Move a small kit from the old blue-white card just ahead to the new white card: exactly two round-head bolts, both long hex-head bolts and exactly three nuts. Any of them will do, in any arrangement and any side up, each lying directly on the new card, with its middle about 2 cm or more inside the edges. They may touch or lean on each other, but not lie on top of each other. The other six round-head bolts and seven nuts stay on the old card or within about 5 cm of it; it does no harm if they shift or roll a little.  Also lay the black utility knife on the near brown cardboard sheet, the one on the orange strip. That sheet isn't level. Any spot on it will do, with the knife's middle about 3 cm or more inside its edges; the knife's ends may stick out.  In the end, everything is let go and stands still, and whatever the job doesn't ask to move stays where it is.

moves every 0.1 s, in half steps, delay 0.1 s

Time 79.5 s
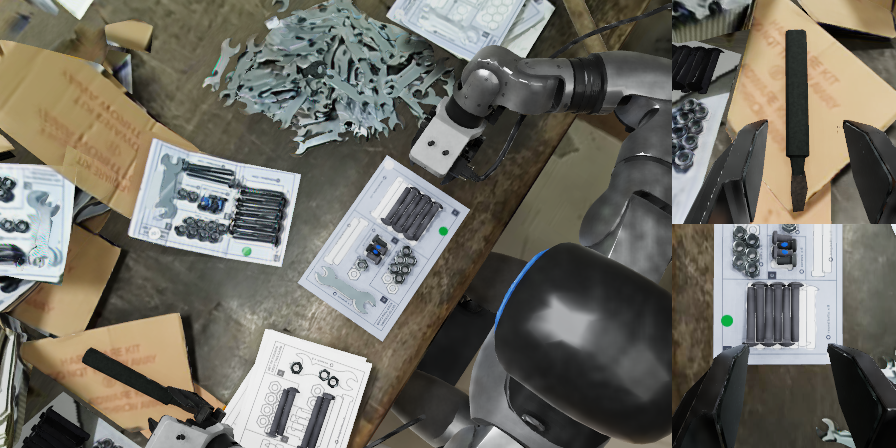C579 R528712308471586457418500557044e586671321 L438721233425548546550493587043e514703204

hold
hold
hold
hold
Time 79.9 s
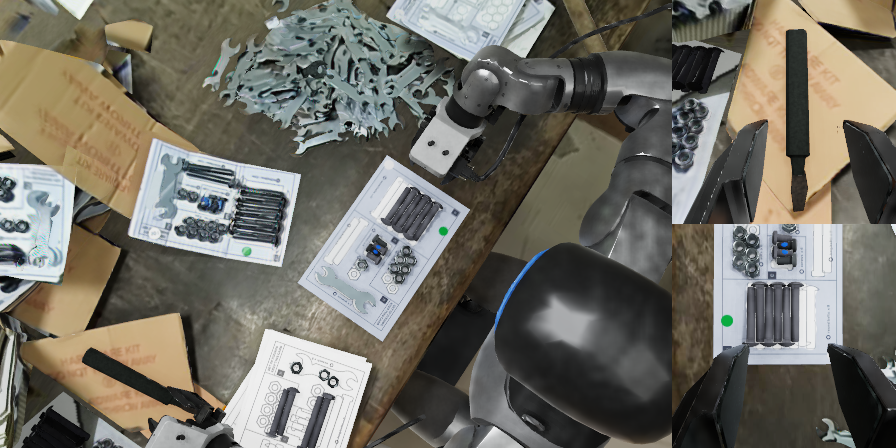C579 R528712308471586457418500557044e586671321 L438721233425548546550493587043e514703204

hold
hold
hold
hold
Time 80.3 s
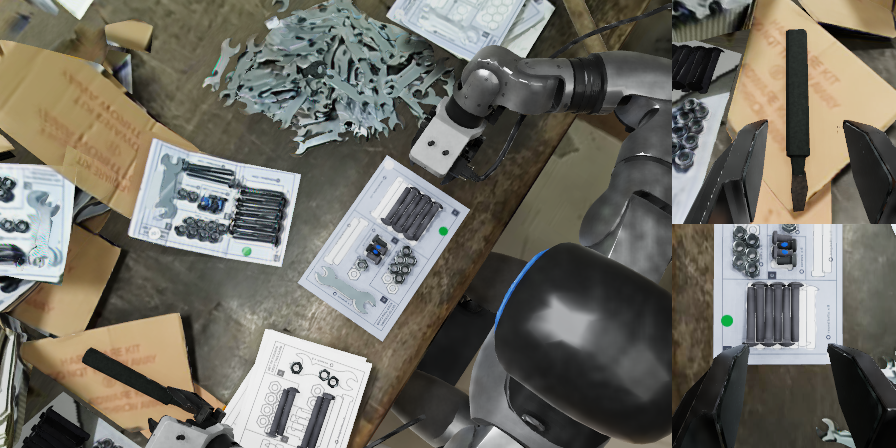C579 R528712308471586457418500557044e586671321 L438721233425548546550493587043e514703204

hold
hold
hold
hold
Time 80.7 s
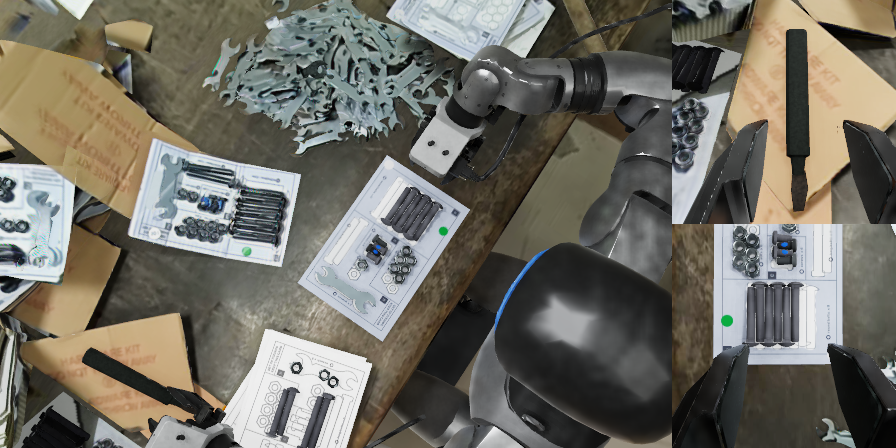C579 R528712308471586457418500557044e586671321 L438721233425548546550493587043e514703204

done
